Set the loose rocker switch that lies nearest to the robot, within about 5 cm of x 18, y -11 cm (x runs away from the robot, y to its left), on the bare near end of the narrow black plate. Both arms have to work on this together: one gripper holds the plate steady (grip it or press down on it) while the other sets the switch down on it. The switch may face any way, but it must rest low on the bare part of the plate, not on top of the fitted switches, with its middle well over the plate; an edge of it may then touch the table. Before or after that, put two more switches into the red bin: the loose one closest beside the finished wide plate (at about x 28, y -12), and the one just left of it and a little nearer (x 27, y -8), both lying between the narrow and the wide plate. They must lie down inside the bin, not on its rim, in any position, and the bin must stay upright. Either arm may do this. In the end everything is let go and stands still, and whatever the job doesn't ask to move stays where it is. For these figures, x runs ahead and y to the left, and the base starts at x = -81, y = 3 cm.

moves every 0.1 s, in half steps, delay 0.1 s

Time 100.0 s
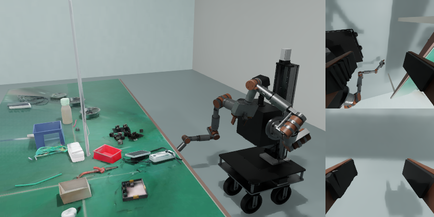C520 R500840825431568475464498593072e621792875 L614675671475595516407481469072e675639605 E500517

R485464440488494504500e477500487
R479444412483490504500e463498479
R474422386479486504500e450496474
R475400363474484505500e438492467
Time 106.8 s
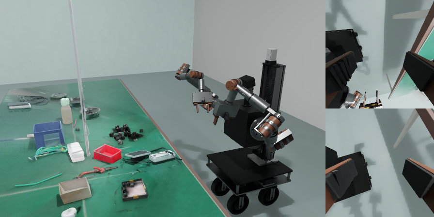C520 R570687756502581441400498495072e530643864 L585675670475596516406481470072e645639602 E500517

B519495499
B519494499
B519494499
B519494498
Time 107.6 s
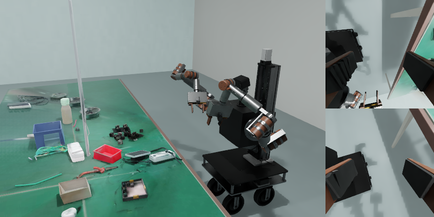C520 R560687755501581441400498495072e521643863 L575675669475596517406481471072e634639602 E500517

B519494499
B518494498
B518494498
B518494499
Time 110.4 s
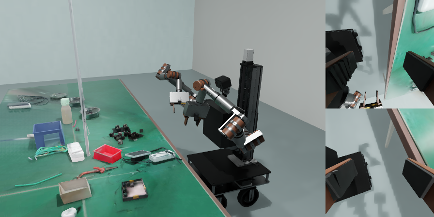C520 R525687755500581441400498497072e488643863 L539675668476596517406481472072e597639600 E500517

B519494499
B519494499
B519494499
B519494498
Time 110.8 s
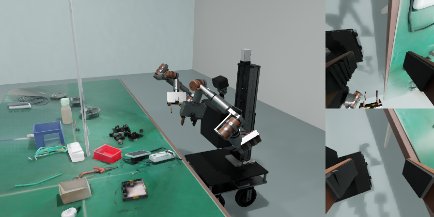C520 R520687754500581441400498497072e483643863 L534675668476596517406481472072e592639599 E500517

B519494498
B519495499
B519495499
B518495499
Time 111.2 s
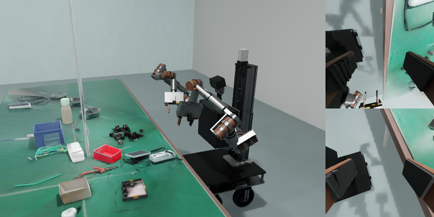C520 R515687754500581441400498497072e478643863 L528675668476596517406481472072e587639599 E500517

B518494499
B518494499
B519494498
B519494498
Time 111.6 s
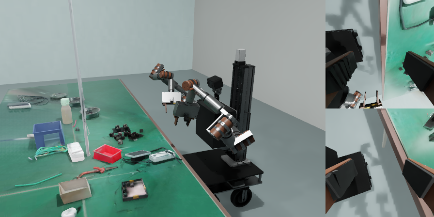C520 R510687754500581441400498497072e474643863 L523675667476596517406481473072e582639599 E500517

B519494498
B519494499
B519494499
B519494499
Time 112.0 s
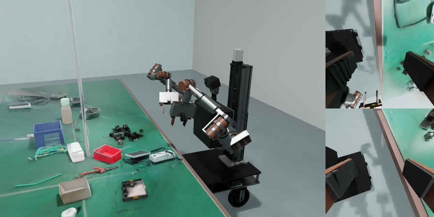C520 R505687754500581441400498498072e469643863 L518675667476596517406481473072e576639599 E500517

B519494499
B519494499
B519494499
B519494498
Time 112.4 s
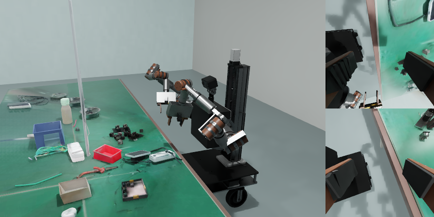C520 R500687754500581441400498498072e464643863 L513675667476596517406481473072e571639598 E500517

B518495498
B518495498
B518495499
B519494499
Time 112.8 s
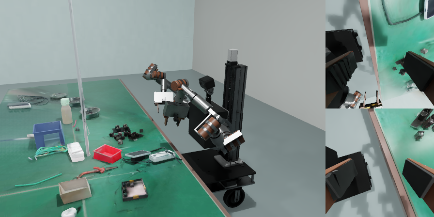C520 R496687754500581441400498498072e459643863 L508675667476596517406481473072e566639598 E500517

B519494499
B519494499
B519494499
B519494498
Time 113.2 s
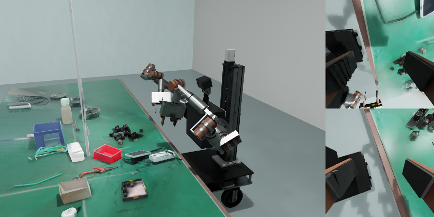C520 R491687754500581441400498498072e455643863 L503675667476596517405481473072e560639598 E500517

B519494498
B519494499
B519494499
B519494499
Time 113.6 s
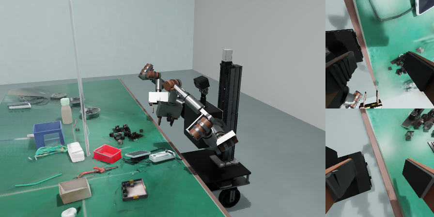C520 R486687754499581441400498498072e450643863 L498675667476596517405481474072e555639598 E500517

B519494498
B518494498
B518495499
B518495499
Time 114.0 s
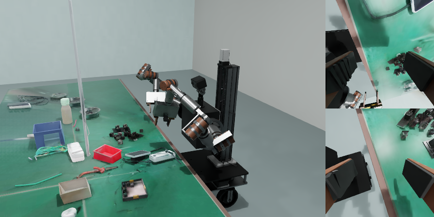C520 R481687754499581441400498499072e445643863 L492675667476596517405481474072e550639598 E500517

B519495499
B519494499
B519494499
B519494498
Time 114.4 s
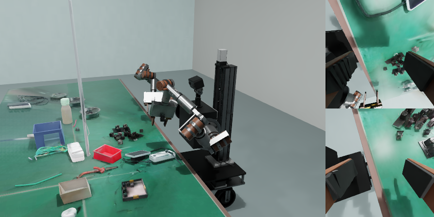C520 R476687754499581441400498499072e441643863 L487675667476596517405481474072e545639597 E500517

B519494498
B519494499
B519494499
B519494499
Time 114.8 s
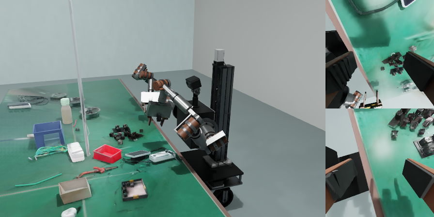C520 R471687754499581441400498499072e436643863 L482675667476596518405481474072e539639597 E500517

B519494498
B519494498
B518494499
B518495499
